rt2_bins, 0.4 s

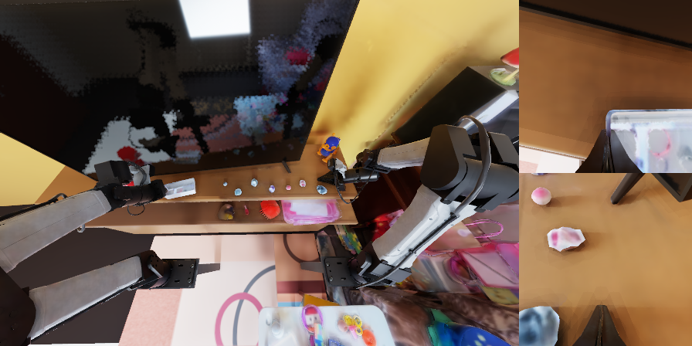R 334 -273 13, 18 81 -56, 98 -22 1, 0. L 277 384 45, 51 0 -86, 28 -95 16, 2. Camera 27 -2 576, 52 0 -85, -1 -100 -1

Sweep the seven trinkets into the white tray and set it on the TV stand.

0 129 128 129 130 128 128 255 129 128 129 129 127 128 255
